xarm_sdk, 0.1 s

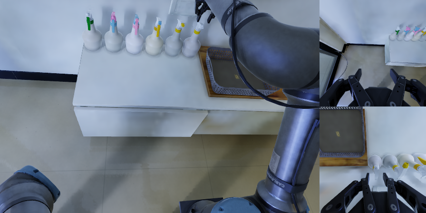R 800 -395 216, 16 0 -99, 3 100 0, 47. L 372 371 418, 48 2 -88, 3 -100 -1, 88. Camera 10 -20 734, 52 -20 -83, -10 -98 17
right.set_servo_cartesian([800.2, -395.4, 216.4, 179.8, 9.0, 178.1])
right.set_gripper_position(461)
left.set_servo_cartesian([371.5, 371.2, 417.9, -179.5, -28.9, 1.5])
left.set_gripper_position(850)

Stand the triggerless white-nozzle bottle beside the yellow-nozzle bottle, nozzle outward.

right.set_servo_cartesian([800.1, -395.4, 229.4, 179.8, 9.3, 178.1])
right.set_gripper_position(465)
